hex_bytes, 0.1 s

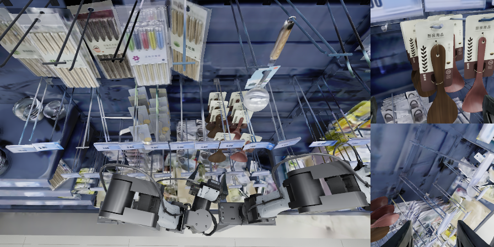R 507 765 233, -4 72 69, 45 63 -63, 40. L 83 737 218, 32 2 95, 94 10 -32, 94. Camera 1707, -1 87 49, 100 1 0

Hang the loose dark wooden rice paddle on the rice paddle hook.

80080080080080080096D8158077D37E97FE7F0088
